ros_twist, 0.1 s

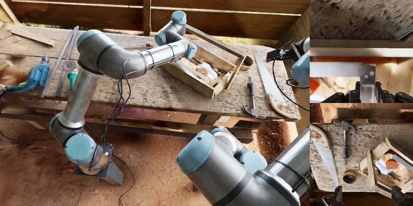R 381 -423 431, 50 0 -86, 0 100 -1, 88. L 689 -49 103, 11 -12 -99, 57 82 -3, 28. Camera -180 44 963, 50 3 -86, 9 -100 2

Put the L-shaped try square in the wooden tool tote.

right_twist: {linear: {x: 0.000, y: 0.000, z: 0.000}, angular: {x: 0.00, y: 0.00, z: 0.00}}
right_gripper: {position: 0.088}
left_twist: {linear: {x: 0.012, y: -0.010, z: -0.060}, angular: {x: 0.00, y: 0.00, z: 0.00}}
left_gripper: {position: 0.000}
